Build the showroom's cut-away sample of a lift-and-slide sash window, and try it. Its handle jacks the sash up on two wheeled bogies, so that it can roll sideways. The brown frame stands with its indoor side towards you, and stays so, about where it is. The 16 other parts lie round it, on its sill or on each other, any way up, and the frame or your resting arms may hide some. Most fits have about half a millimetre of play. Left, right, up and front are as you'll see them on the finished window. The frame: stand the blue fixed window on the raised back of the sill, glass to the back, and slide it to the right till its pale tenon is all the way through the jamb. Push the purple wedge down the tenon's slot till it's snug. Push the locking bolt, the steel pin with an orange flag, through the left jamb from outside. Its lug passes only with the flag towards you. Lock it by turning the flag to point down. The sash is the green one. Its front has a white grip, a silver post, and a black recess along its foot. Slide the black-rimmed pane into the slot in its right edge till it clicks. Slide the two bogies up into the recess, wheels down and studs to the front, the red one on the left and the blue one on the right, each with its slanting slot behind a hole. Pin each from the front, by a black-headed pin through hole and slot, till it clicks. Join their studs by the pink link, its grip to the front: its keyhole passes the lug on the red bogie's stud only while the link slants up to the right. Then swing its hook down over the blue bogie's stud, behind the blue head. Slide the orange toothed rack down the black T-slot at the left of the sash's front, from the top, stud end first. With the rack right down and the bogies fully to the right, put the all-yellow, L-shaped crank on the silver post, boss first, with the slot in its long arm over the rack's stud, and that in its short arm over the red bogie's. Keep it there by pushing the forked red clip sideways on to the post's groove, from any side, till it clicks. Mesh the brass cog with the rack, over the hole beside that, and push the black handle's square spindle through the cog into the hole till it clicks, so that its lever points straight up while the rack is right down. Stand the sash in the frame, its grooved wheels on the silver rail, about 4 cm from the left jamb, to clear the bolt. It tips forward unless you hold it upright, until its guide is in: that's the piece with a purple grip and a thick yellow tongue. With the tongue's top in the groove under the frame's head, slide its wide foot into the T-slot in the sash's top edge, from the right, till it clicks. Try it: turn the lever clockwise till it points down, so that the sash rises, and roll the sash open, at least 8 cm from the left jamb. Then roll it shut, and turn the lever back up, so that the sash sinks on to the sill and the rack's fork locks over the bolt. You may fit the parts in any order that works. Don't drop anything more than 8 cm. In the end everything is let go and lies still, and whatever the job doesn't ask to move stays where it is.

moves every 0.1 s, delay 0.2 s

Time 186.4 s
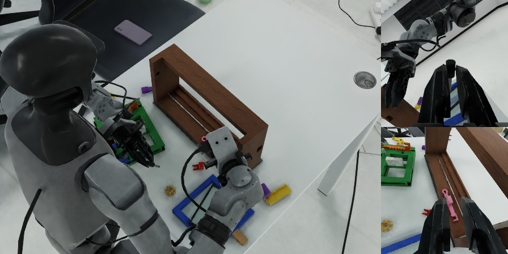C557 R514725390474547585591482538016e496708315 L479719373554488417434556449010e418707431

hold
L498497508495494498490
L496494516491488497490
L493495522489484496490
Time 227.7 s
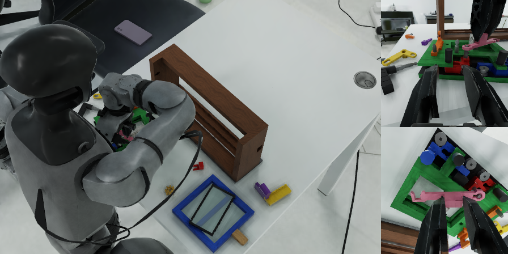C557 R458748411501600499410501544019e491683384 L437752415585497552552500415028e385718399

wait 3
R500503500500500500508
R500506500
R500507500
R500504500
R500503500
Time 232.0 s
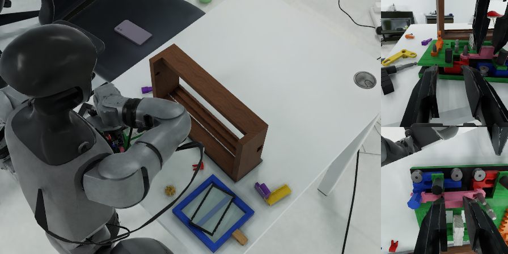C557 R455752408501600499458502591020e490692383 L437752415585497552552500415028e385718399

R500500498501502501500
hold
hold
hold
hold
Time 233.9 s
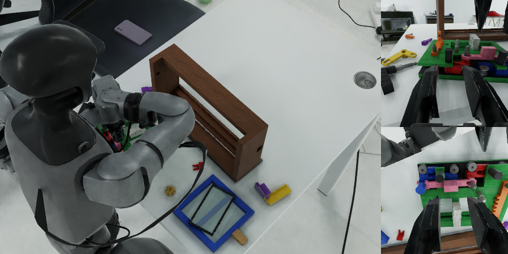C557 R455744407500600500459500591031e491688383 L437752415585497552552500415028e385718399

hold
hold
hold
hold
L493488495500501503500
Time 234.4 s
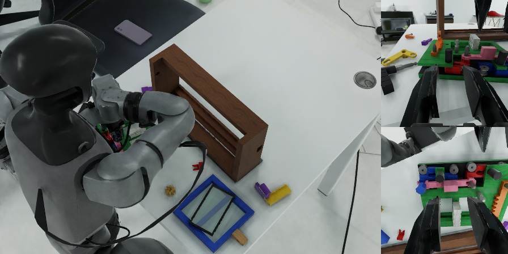C557 R455744407500600500459500591031e491688383 L437752415585497552552500415028e384717400

L485475490499503506500
L485470495499506511500
L491472504499508513500
L494479512499508515500
L495485514497508516500
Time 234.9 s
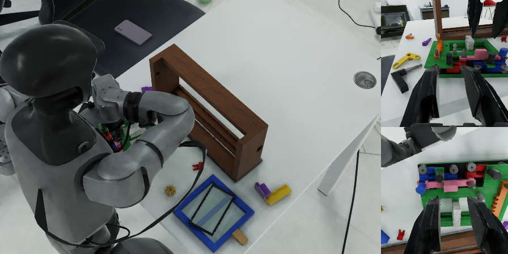C557 R454744408500600500459500591031e491688383 L431745413588507547547506412028e378705404

L496491517497508517500
L496494519497508518500
L497498522497507518500
L497500524498507517500
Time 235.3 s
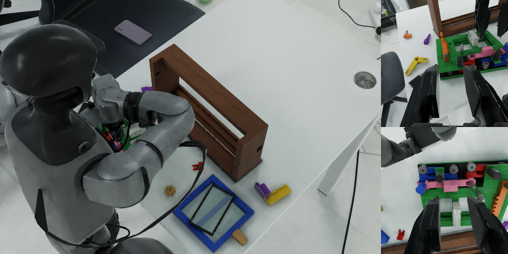C557 R454744408500600500459500591031e491688383 L429740418590524537535514407028e377690415

L498503527498507517500
L499505529498508518500
L501508531498508519500
L502511533498508519500
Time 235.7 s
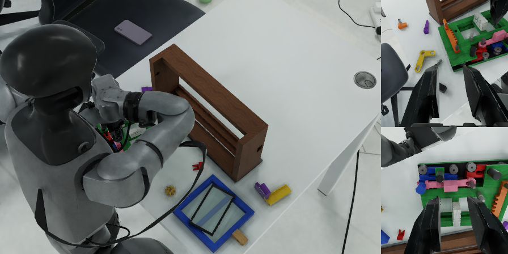C557 R454744408500600500459500591031e491688384 L428740427584548525517519403028e385677423

L505514535499507517500
L507515533500506514500
L507514530501505512500
L504508522501503508500
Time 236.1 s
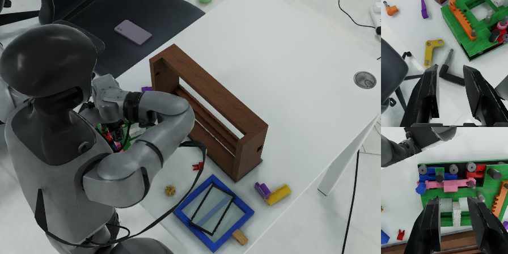C557 R454744408500600500459500591031e491688384 L429744437574566514502519402028e389670425

L505506518502502504500
L507506516502501502500
L508506517503501501500
L507504515503501502500
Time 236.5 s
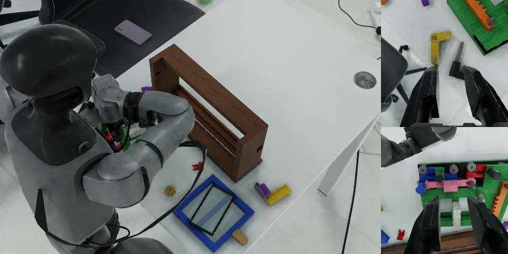C557 R454744408500600500459500591031e491688384 L430748442568573511497518402028e389671425

L506503514503501501500
L506502513503501501500
L506501513503501501500
L507500513503502501500
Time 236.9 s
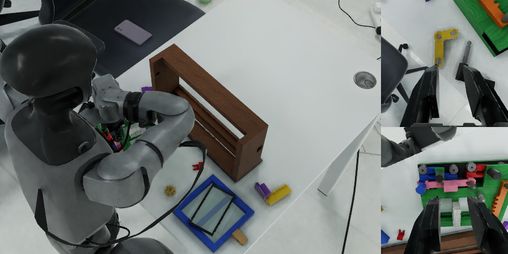C557 R454744408500600500459500591031e491688384 L432752445566574511496518402028e387676425

L506500512503501500500
L505498511503501500500
L504495510503501500500
L505494509503501499500
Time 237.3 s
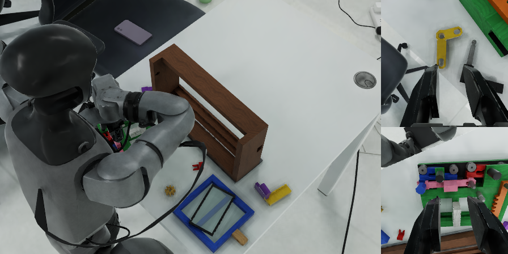C557 R454744408500600500459500591031e491688384 L432754446565575510495517402028e386678425

L505494509503500499500
L505494509504500498500
L505494508503500498500
L504495507503500499500
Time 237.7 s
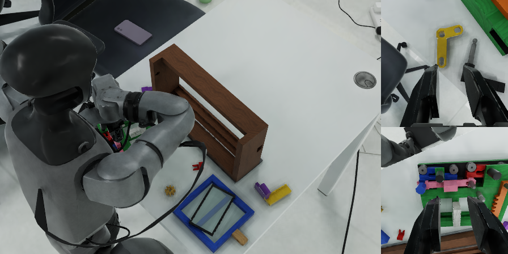C557 R454744408500600500459500591031e491688384 L432754447565576510494517402028e386679425

L503496504
L501498502
hold
hold
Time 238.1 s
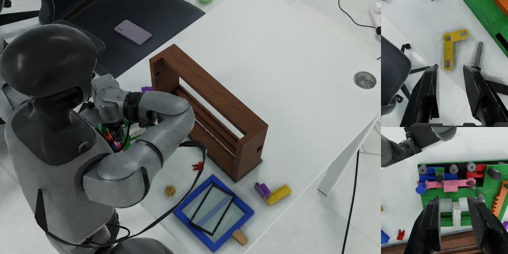C557 R454744408500600500459500591031e491688384 L434753448565575512494520402028e386678425

hold
L506506502
L510511502
L511512503500501500500
L506512503
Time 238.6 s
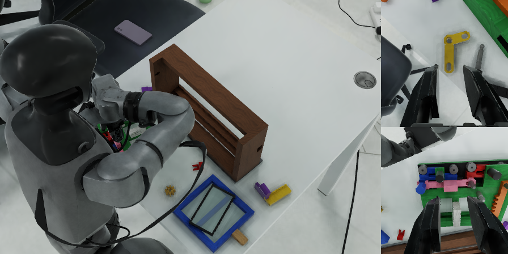C557 R454744408500600500459500591031e491688384 L434753449566574512495520402028e386679425

L506510502
L505508502
L504506501
L504506501
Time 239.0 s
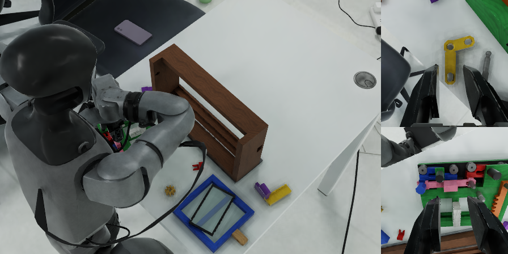C557 R454744408500600500459500591031e491688384 L439757449566574512494520402028e385686425

L504507501
L503506500
L501504500
L502503499
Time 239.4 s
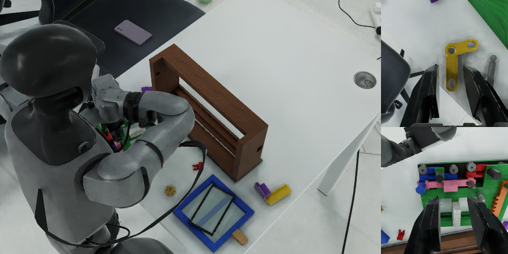C557 R454744408500600500459500591031e491688384 L440759450566574512494521402028e386689425

L502502499
L501502499
L501501500500500500472
L501500499500500499472
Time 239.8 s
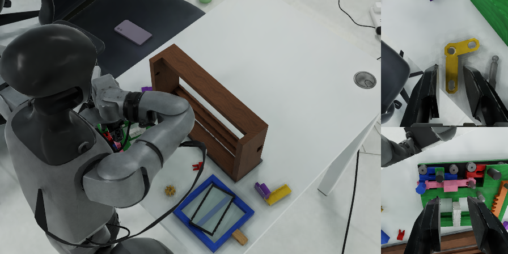C557 R454744408500600500459500591031e491688384 L441760450566574512494521402028e386690425

L501500499500500499486
L501500499500500499487
L501500499500500500487
hold
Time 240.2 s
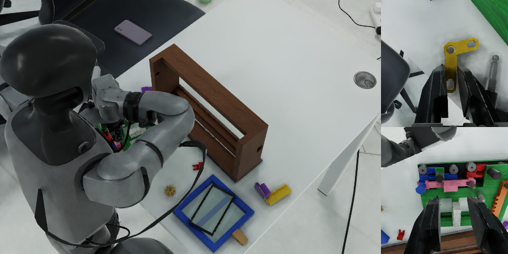C557 R454744408500600500459500591031e491688384 L441760450566574512495521402014e386690425

hold
hold
hold
hold
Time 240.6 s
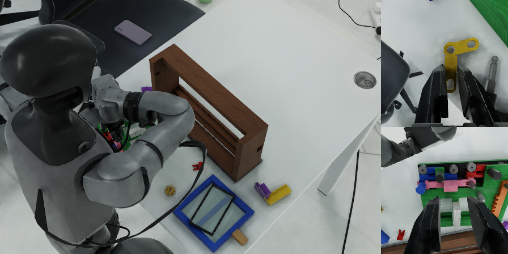C557 R454744408500600500459500591031e492688383 L441760450566574512495521402014e386689425

R504484500501504503500 L500489500
R508469499501508507500 L499478501
R511466498502513512500 L504476492499502500490
R511472498502515514500 L511480483498505500490
R513481498501516516500e527498478 L512486480497508501490
R514485498501516516500e525501476 L508491482497509503490
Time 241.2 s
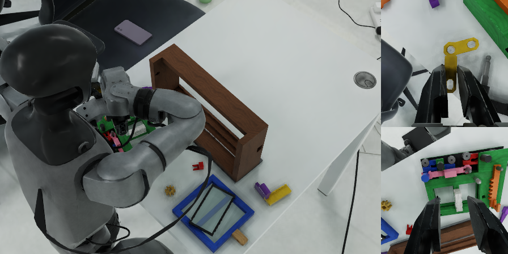C557 R459735407492600502470495595031e498685380 L440754449565576511491521403014e386683425

R514490498502516516500 L507492485497510503490
R512492498502516516500 L506492486497511504490
R514494500503516515500 L505493488498511504490
R515496501503516515500 L504494489498510504490
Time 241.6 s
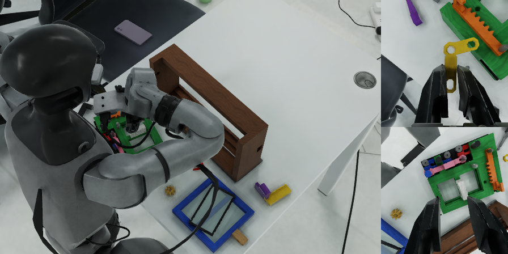C557 R465731406474596507493490599031e507686370 L443751442563578501480517404014e387679426

R515499501503516515500 L503494490498509504490
R514501501503516515500 L503494491498509504490
R513505502503516515500 L503495491498509504490
R513509503503516515500 L504495491499509503490
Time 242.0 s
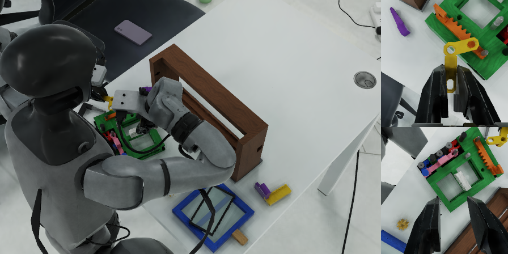C557 R471731405460590517517489598031e511692359 L444748438558581492468514406014e388677426

R511520504503515513500 L504495491498510503490
R508530505503513511500 L504494491498510503490
R504523505503508507500 L503496494499506502490
R502510504503503503500 L503495492499507503490
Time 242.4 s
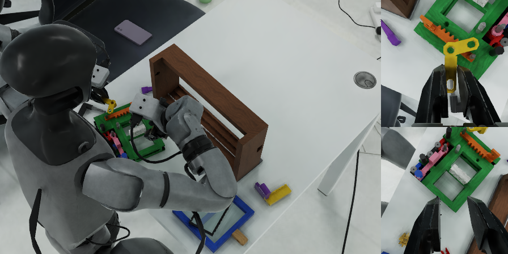C557 R475737405449581528538492592031e511699349 L445747435553583484457510410014e388677426

R500501502 L505494490498510504490
L506491487498513505490
L505492486498513505490
L505490482498512505490
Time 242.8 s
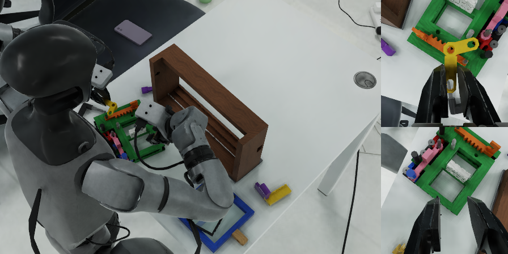C557 R476741406447578533543492590031e510703346 L447745433549584478449508414014e388678427

L507489481498510504490
L506489482498508504490
L504492487499505502490
L502501494499503501490
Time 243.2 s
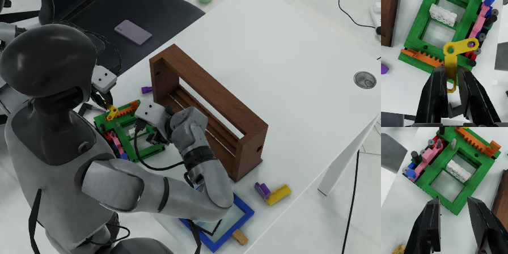C557 R476741406447578533543491590031e509703346 L449741426540586469436502423014e390681428

L501507498
L501509501
L500507501
L501506500
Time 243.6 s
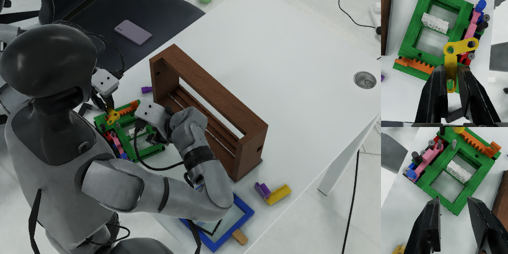C557 R476741406447578533543491590031e509703346 L449742423537587466433500426014e390683429

L501505500
L501506500
L501505500
L501505500
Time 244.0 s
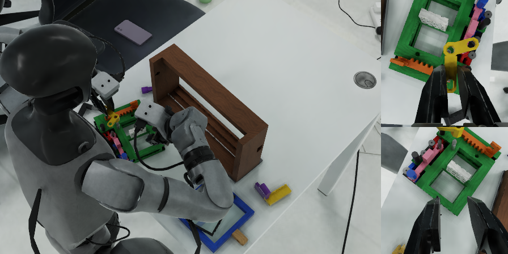C557 R476741406447578533543491590031e509703346 L449744423537587466433499426014e391685429

L501504500
L501502500
hold
hold
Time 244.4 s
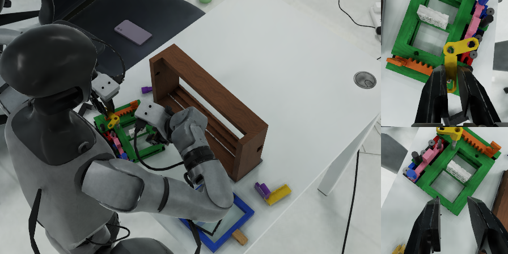C557 R476741406447578533543491590031e509703346 L449745423537587466433499426013e391686429

hold
L501503500
L501506501500500501490
L501505501
L500502501
hold
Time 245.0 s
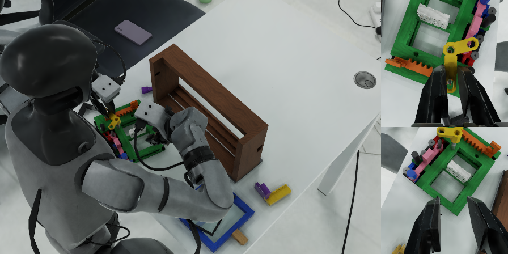C557 R476741406447578533543491590031e509703346 L450747423537587466433500426013e391687429

hold
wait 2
L500503500
L500506500
L500507500
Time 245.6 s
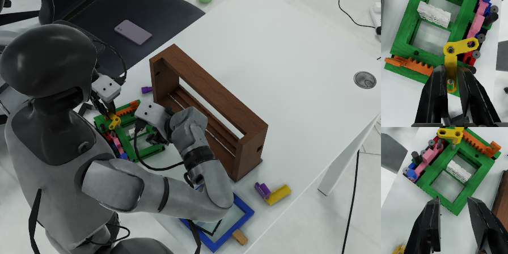C557 R476741406447578533543491590031e509703346 L450747424536587467433499426013e391687429

L500505499
L500503499
hold
hold
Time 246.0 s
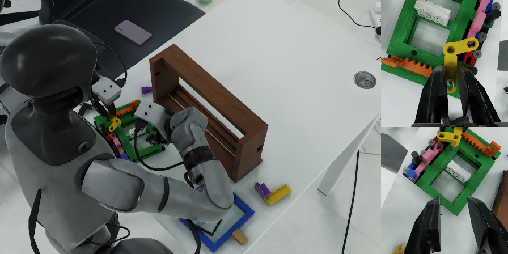C557 R476741406447578533543491590031e509703346 L449749423536587466433499426013e392689429

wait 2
L500505500500500499508
L500508500
L500507500
L500506500
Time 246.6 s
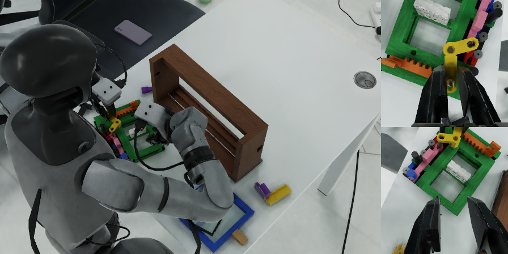C557 R476741406447578533543491590031e509703346 L449750423536587466433499426014e392689429

L500507500
L500507500
L499505500
L499503500500500501500
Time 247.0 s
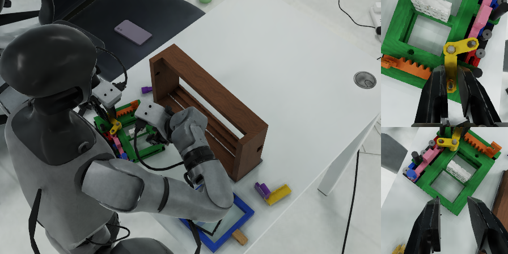C557 R476741406447578533543491590031e509703346 L449753423536587466433499426014e392691429

L498503500
L497503500500499502500
L497503500
L497503500
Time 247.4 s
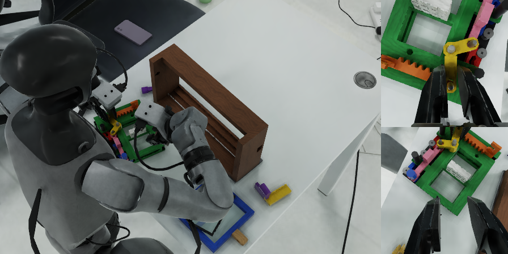C557 R476741406447578533543491590031e509703346 L449753423536587466433499426014e392692429

L497503500
L497503500
L497503500
L497502500
L498502500
L497502500
L497502500
L498502500
L498502500
L498502500
L498502500
L498502500
L498502500
L499501500500500501490
L501499500500500500490
L501499500500500500514
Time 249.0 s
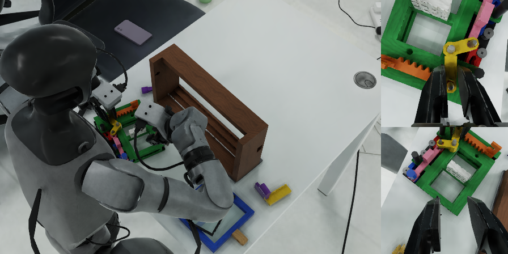C557 R476741406447578533543491590031e509703346 L449753423536587466433500426014e392692429

L501500500500500500512
L501499500500500499508
L502498500
L502498500
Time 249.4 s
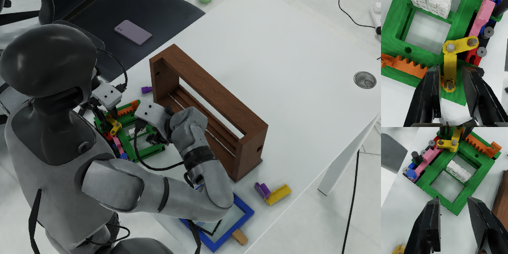C557 R476741406447578533543491590031e509703346 L449754423535587467433499425024e392692429

L502497501
L499491503
L496486505
L493480505
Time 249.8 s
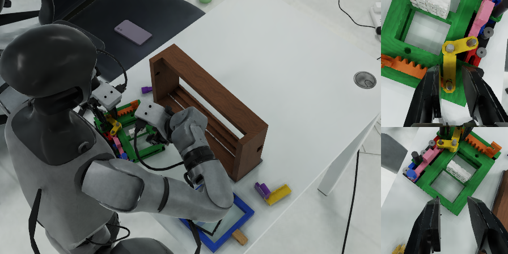C557 R476741406447578533543491590031e509703346 L449754423536587467433499426024e392692429

L493477505
L496483502
L500491499
L502498497
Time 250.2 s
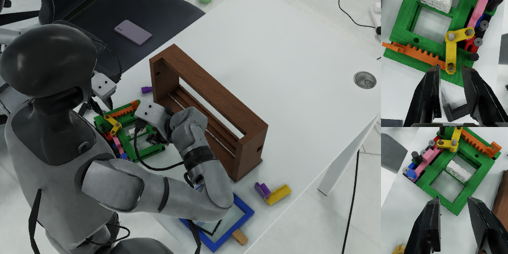C557 R476741406447578533543491590031e509703346 L446747427536588469433501425024e390685428

hold
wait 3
R511504496498497494506
R522507491497494488506
R526509490496491482500
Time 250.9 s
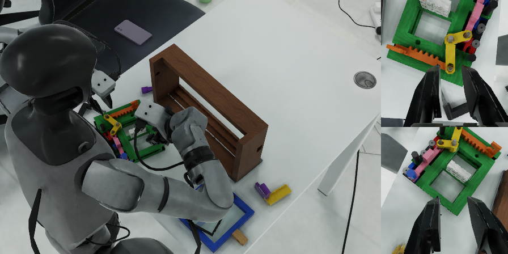C557 R476741406447579533543491590032e510702346 L446746427537587467433500426024e390684428

R521509491495490481500
R518508493495490480500
R518508492495491480500
R518507492495491480500
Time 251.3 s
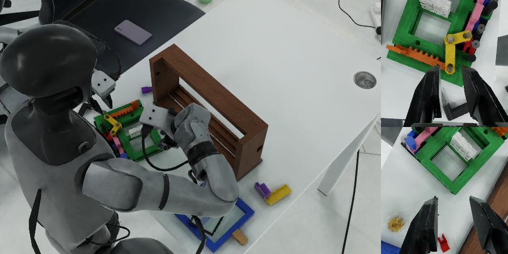C557 R484743403461589524531488594036e512698347 L447746427537587467433500426024e390684428

R518507492495490480500
R518507493495490480500
R518507493495490480500
R518506494495490480500
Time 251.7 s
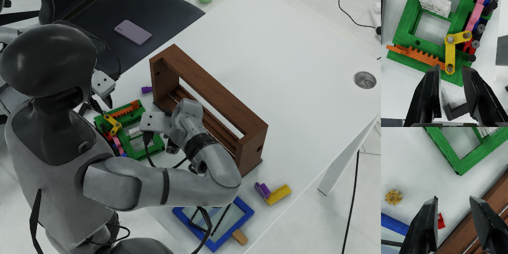C557 R489745400480597514517489598036e513694350 L447746427537587467433500426024e390684428

R518506494495490479500
R519506494496490479500
R520506493496491480500
R515504495497494486500
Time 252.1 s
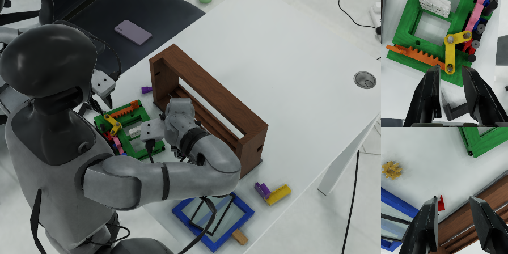C557 R495747398502600507502493600036e513691354 L447746427537587467433500426024e390684428

R513503497498496490500
R512503498499497493500
R512502498499497493500
R512502498500498494500
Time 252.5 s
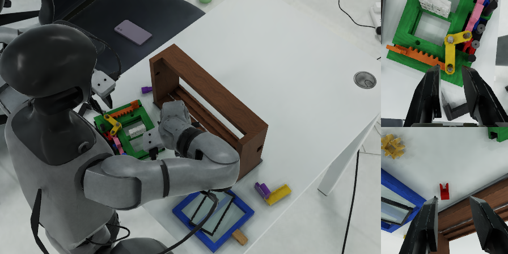C557 R499749396516599503493498600036e513689356 L447746427537587467433500426024e390684428

R511501499500498494500
R510501500500498495500
R509501500500498495500
R510500500500499496500e501492503
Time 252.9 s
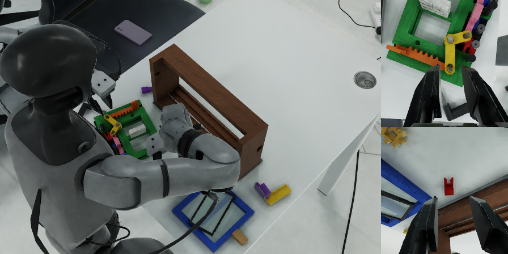C557 R501750394521598502491500600036e513689356 L447746427537587467433500426024e390684428

R510500500500499495500e501492503
R507501498499500497500
R504502498
R502500500
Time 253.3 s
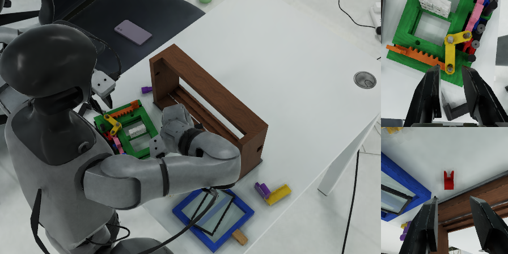C557 R504750394525597503488500599036e513687357 L447746427537587467433500426024e390684428

R503500500
R503500500
R502500500
R502499501
R502499501
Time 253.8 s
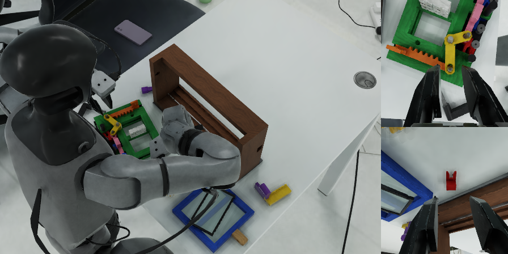C557 R504750394526597502488501599036e513687357 L447746427537587467433500426024e390684428

hold
hold
hold
R502508501
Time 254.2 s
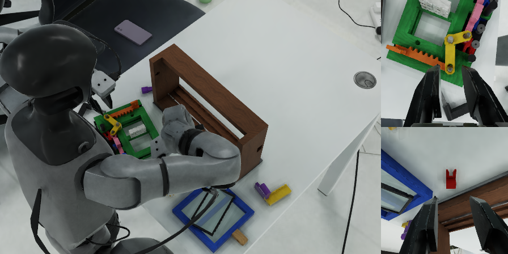C557 R505750394527596502488501599036e513687357 L447746427537587467433500426024e390684428

R503515501
R504518500
R503516499
R503513499
R502511500
